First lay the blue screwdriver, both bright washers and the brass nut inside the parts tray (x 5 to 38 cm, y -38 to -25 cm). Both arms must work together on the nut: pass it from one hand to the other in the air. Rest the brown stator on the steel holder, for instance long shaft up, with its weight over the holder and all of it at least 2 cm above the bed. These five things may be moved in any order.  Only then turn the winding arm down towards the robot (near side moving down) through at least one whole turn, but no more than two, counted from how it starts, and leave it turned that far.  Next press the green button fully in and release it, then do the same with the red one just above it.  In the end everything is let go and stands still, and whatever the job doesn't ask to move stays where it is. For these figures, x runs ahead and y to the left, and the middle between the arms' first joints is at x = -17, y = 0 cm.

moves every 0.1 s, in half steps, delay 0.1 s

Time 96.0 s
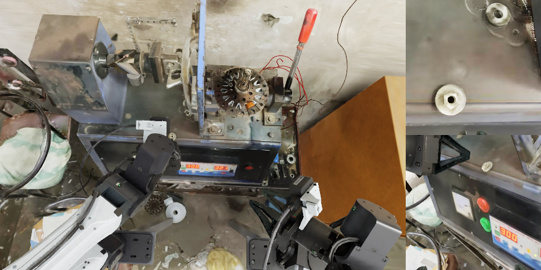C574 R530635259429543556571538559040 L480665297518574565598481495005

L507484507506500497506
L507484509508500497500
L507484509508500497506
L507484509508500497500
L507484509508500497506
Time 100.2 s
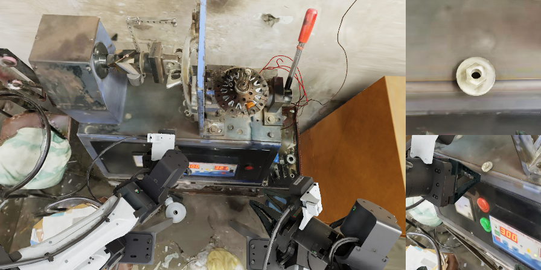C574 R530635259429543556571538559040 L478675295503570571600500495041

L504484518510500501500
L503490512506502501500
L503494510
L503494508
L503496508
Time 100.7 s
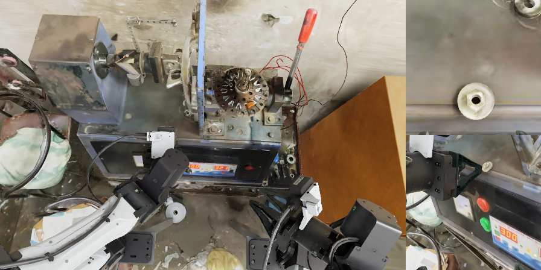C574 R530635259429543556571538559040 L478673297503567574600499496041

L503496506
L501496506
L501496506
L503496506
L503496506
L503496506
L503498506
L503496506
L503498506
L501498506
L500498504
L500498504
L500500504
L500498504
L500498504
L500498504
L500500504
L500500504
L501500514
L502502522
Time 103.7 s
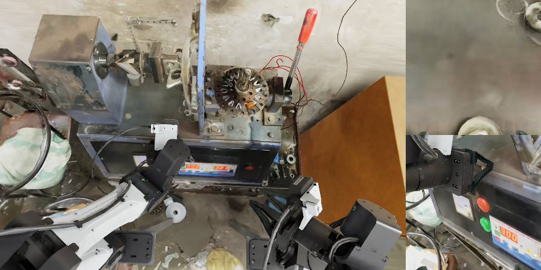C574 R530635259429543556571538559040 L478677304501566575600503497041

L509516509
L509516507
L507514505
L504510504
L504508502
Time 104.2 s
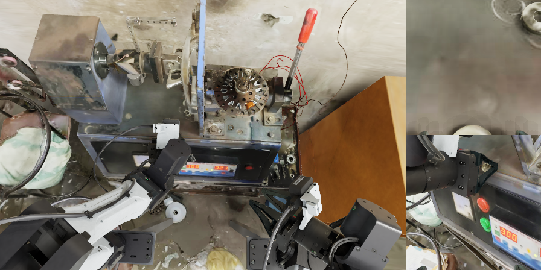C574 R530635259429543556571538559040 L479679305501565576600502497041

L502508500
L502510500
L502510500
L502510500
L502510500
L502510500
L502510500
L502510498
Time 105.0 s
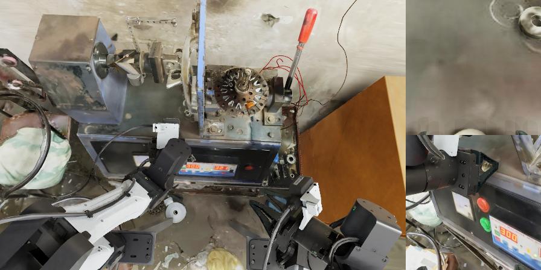C574 R530635259429543556571538559040 L479679305502565576600501497041

L502506498
hold
hold
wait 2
L500502500500502500495
L500502500500502500495
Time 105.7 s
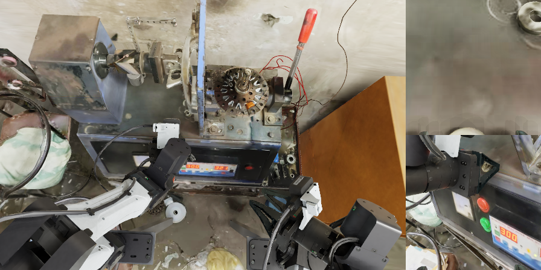C574 R530635259429543556571538559040 L480680305503566575600500496040

L500502498500502502492
L500502498500500502492
L500502498500500502492
L500502498500500502492
L500502498500500502492
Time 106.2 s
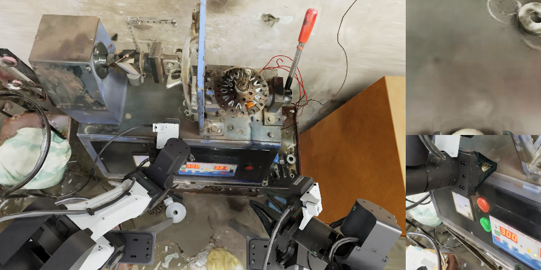C574 R530635259429543556571538559040 L480680305503565576600500496027

L500502498500500502492
L500502498500500502492
L498502498500500502492
L498502498498500502495
L496502500498500502495
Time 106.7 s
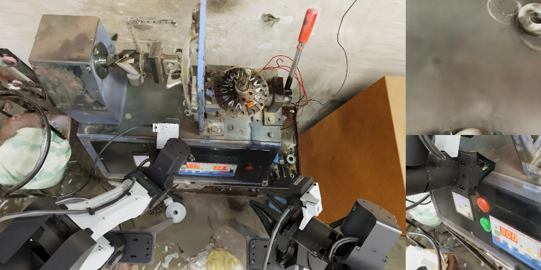C574 R530635259429543556571538559040 L480680305503565576600500496019

L498502498498500502506
hold
hold
hold
hold
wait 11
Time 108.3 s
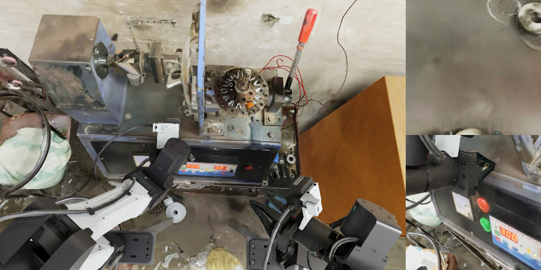C574 R530635259429543556571538559040 L480680305503565576600501496019

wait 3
L498490502
L498478504
L501466506
L503454512
L510442521507500493500
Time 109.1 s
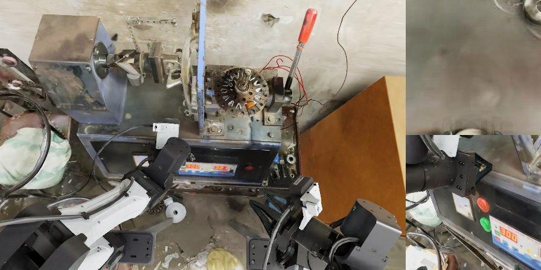C574 R530635259429543556571538559040 L478679304501569573600504495019

L513436527509500491500
L514448523509500491500
L514462519509500491500
L514472517509502491500
L514472517509502491500
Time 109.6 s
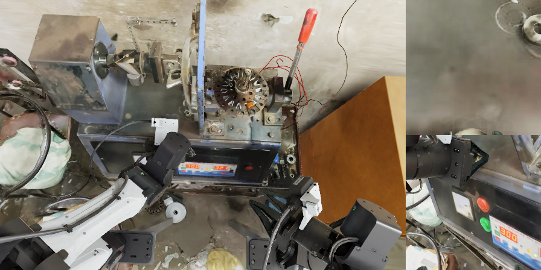C574 R530635259429543556571538559040 L478675305499569572600505496019

L516470519511502489500
L516468521511500489500
L516468523513500487500
L518468522513500487500
L518466522513500487500
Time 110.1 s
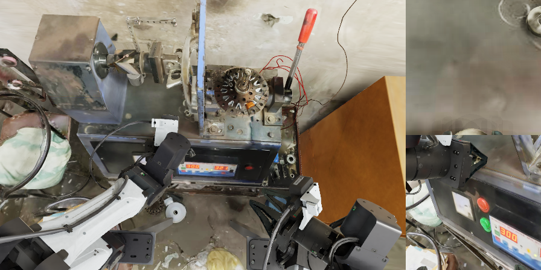C574 R530635259429543556571538559040 L478675304499570571600506496019

L518466522513500487500
L518466522513500487500
L518466524513500487500
L518466524515500487500
L518468522513500487500
L518468520513500487500
L518470520513500487500
L518470520513500487500
L518470520513502489500
L518470520513502489500
L518470520513500489500
L518470520513500487500
L518470520513500487500
L518470520513500489500
L518470520513502489500
L518470520513502489500
L517462506508502483500
L516454494504502478500
L514448481499502472500
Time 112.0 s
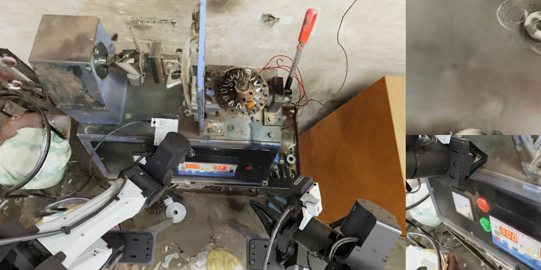C574 R530635259429543556571538559040 L478673304500569572600505495019

L511456471495502472500
L509466465489502473500
L508474461485502473500
L508474459483502471500
L512472459483502469500
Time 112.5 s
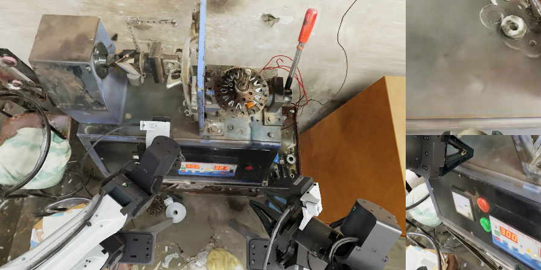C574 R530635259429543556571538559040 L478665297511572568599490494019

L516466460483502465500
L520462462480502464500
L524456461476504458500
L528454461474506454500
L532454459471506451500
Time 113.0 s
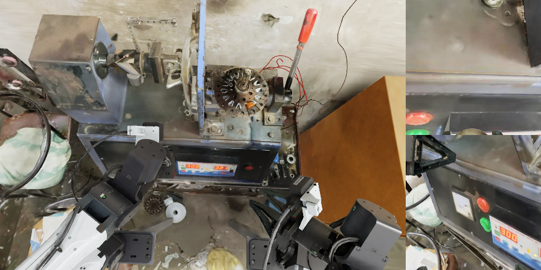C574 R530635259429543556571538559040 L479659290525577559596471496019

L538454458469508449500
L540454460469508449500
L543452462469510447500
L545450464471510445500
L547446465471510445500
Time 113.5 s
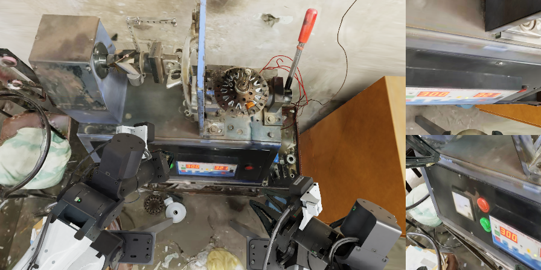C574 R530635259429543556571538559040 L482653283546578543585448504019

R487496507500498502500 L551442467471512445500
R475494514502496504500 L553438469473512444500
R466492523503494506500 L556440473473512444500
R473490537499502508500 L558442472473510444500
R477486548499508508500 L562442474471510445500
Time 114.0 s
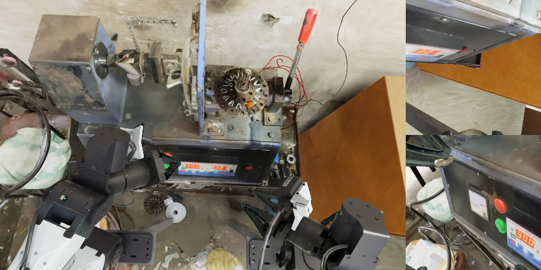C574 R524634258423541549563539567040 L488647277567569528568428514019

R477484550503510510500 L564438478472510442500
R477486548503510508500 L571438487475510444500
R480488548503510508500 L574442493479508448500
R484486544503510506500 L568452497484508455500
R488488537503508506500 L562460496486508461500
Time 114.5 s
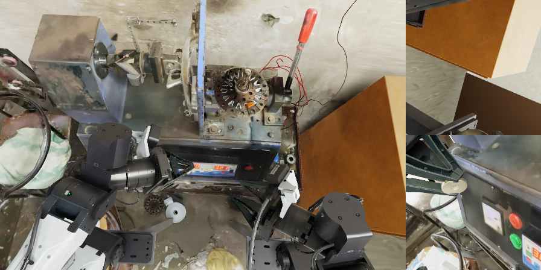C574 R519633263420537548560542568040 L496640275582555517550417527019

R489490531502506504500 L552466499489508467500
R491494527504506504500 L546468500493506471500
R492496523502504502500 L540470498496506474500
R492498519 L536472497498506476500
R494496519 L532472499498506478500
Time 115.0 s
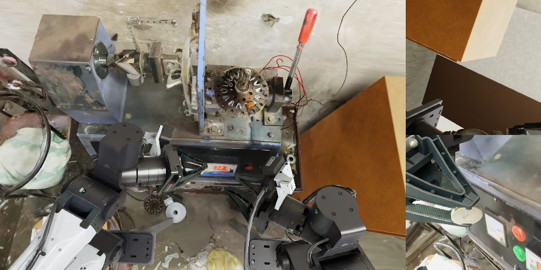C574 R516631266420535548559543568040 L504637275589545513538414534019

R492496517502504502500 L532476497498508478500
R494496519 L530476497498508480500
R496496516 L526480496500508482500
R499500514 L520480496503508486500
R499502512 L514482495503508488500
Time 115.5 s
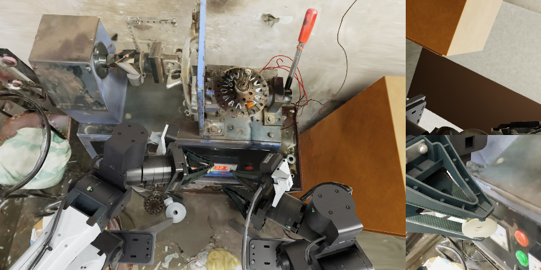C574 R515631267419533548559544568040 L507636275591540512534413536019

R499502512 L514484495503508488500
R501502510 L511484493503508488500
R501502510 L512484495503508490500
R501502510 L511486493503508490500
R501502510 L511486493503508490500
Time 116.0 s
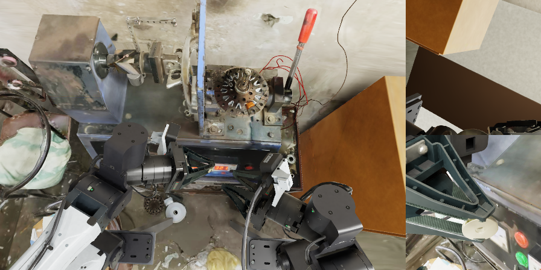C574 R515630267419533549559544568040 L507636275591539512533413537019

R501502510 L511486493503508490500
R501502510 L511486493505508489500
R501502508 L511486493505508489500
R499502506 L511486493505508491500
R498502504 L511486493505508491500
L509486493505508491500
L510486495505508491500
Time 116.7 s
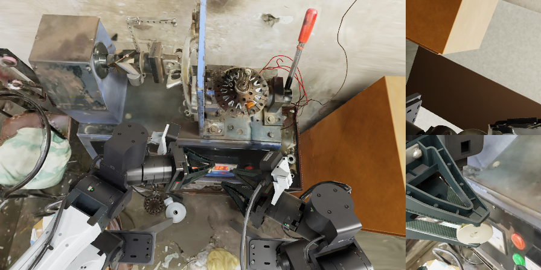C574 R515631268420533550560543567040 L507636275591539511533413537019

L509486493505508491500
L509486493505508491500
L509486493505508491500
L509486493505508491500
L510486495505508491500
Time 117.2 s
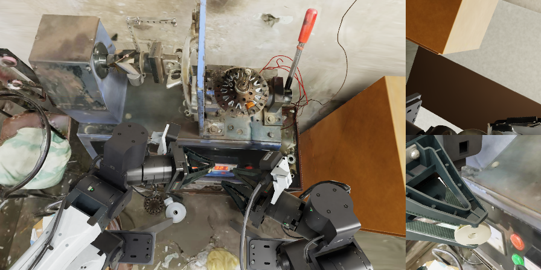C574 R515631268420533550560543567040 L507636275591539511533413537019

L510488495503506492500
L508492497503504494500
L506494497501504494500
L506496495
L506496495
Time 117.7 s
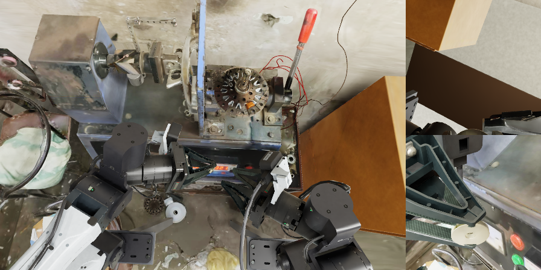C574 R515631268420533550560543567040 L508635275592537510531412535019

L504498498
L504498498
L504498498
R494502503 L504498498
R488506505500498502500 L504498498
R485508507 L504498498
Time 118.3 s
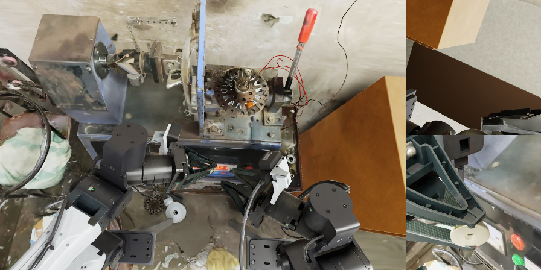C574 R514631268420533550560543567040 L508635274593536510531411534019

R485506511
R485500513
R485498515
R486498517
R485498515
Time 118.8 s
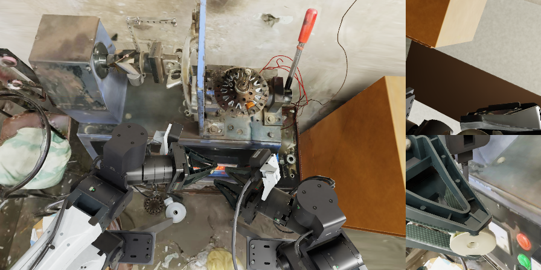C574 R511634270419534548558544568040 L508634274593535509530411534019

R489496515
R491496515
R491496515
R489498513
R493496509
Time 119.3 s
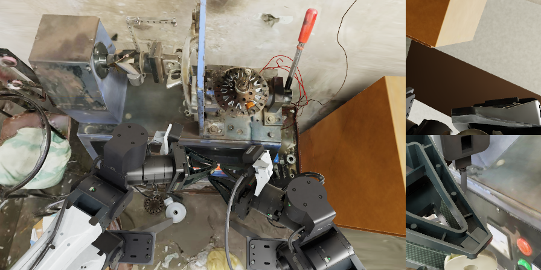C574 R508635272419534548559544568040 L508634274593535509530411534019

R499494506
R500490504
R502492504
R502494502
R502494502
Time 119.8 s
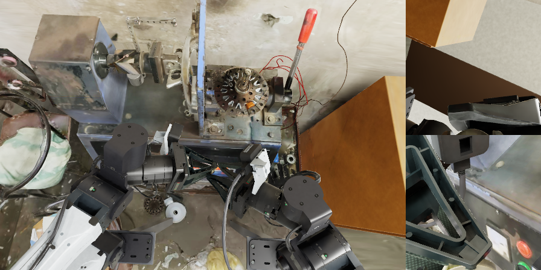C574 R507635272419534549559544567040 L508634274593535509530411534019

R502494502
R502494502
R502494502
R500494502
R500494500
R500496500
R502496502
R502496502
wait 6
R500498498500498502495
R500498500500498502495
R498498498500498502492
